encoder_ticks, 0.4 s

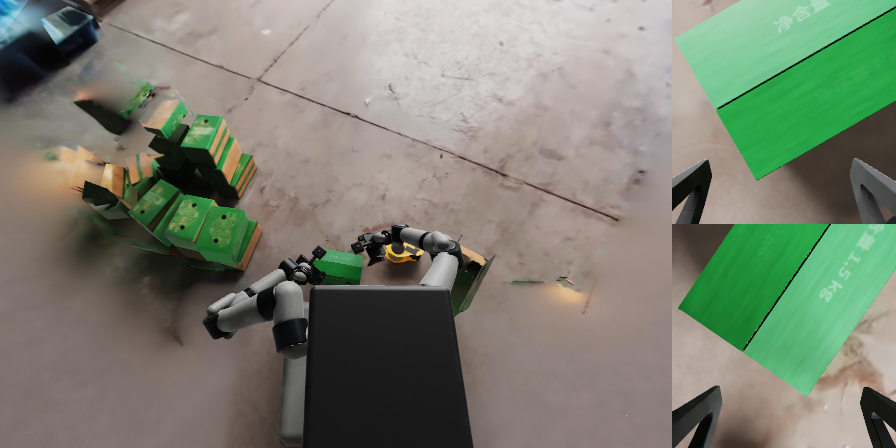R joints -66 26 -99 -67 21 -9 -44, 400 -71 152, -18 38 -91, 91 42 0, 87. L joints -1 64 -36 -135 46 53 12, 331 141 148, 34 -28 -90, -63 -78 0, 87. Camera -157 31 1484, 47 2 -88, 2 -100 -1
1299,2347,920,1290,2286,1942,1547,87,2034,2776,1641,515,2570,2647,2185,87

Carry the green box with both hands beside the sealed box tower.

1300,2346,921,1281,2292,1946,1556,88,2031,2779,1641,513,2568,2644,2181,88
